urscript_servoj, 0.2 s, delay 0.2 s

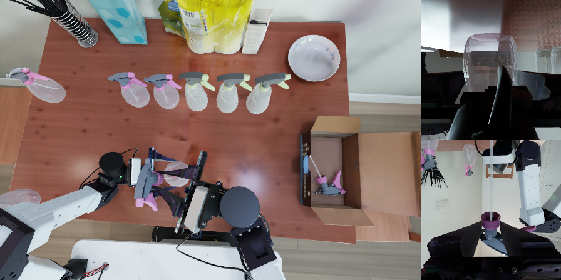R joints 25 81 49 23 -48 -11, 299 -14 280, 26 96 -9, -97 25 -5, 29. L joints -26 119 44 48 58 24, 316 2 57, 9 -97 -25, 100 9 1, 77. Camera 310 -146 713, 18 7 -98, 6 -100 -6
servoj([0.4280, 1.4116, 0.8572, 0.3964, -0.8428, -0.1861]) # right
rq_move(170) # right
servoj([-0.4515, 2.0734, 0.7746, 0.8322, 1.0123, 0.4229]) # left
rq_move(33) # left

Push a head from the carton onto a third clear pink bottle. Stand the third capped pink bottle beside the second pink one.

servoj([0.4539, 1.5115, 0.7784, 0.5519, -0.7937, -0.2099]) # right
rq_move(255) # right
servoj([-0.4495, 2.0784, 0.7727, 0.8123, 1.0040, 0.4261]) # left
rq_move(150) # left
